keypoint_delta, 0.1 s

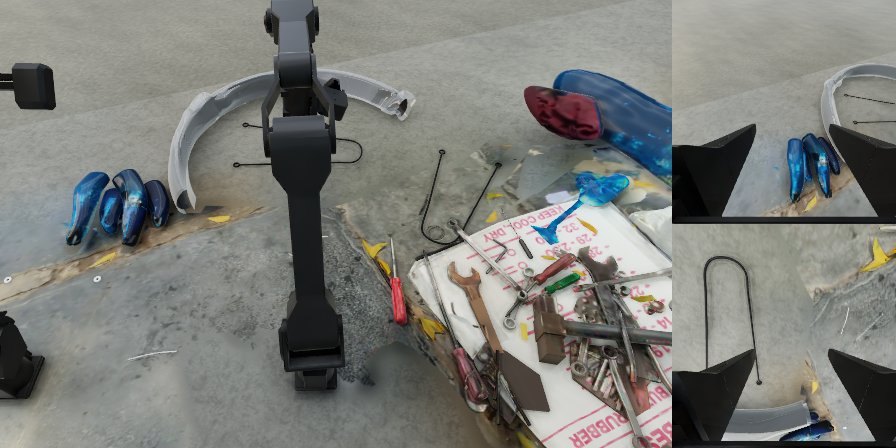R -62 554 635, 0 100 -3, 4 -3 -100, 85. L -496 406 581, -2 67 74, 100 1 2, 86. Camera 674, 1 78 62, 100 -1 0

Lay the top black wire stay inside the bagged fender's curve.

done
